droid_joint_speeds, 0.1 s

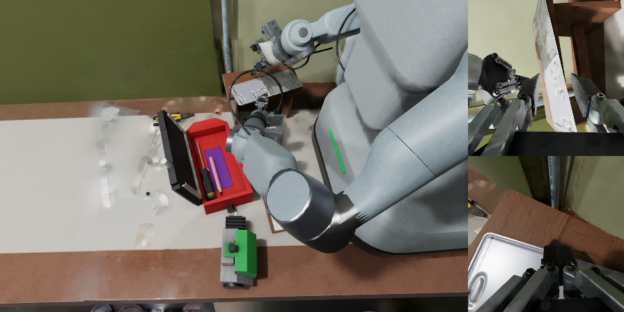R joints -101 71 29 123 64 -15 68, 246 -395 197, 35 -47 -81, -80 -59 0, 0. L joints 16 -75 77 -71 60 -26 -20, 219 -252 197, -32 -89 -33, 11 31 -95, 37. Camera 379 439 911, -3 -54 -84, -100 8 -1

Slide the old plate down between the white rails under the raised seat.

[0.00, 0.00, 0.00, 0.00, 0.00, 0.00, 0.00, 1.00, 0.00, 0.00, 0.00, 0.00, -0.01, 0.00, 0.01, 0.63]
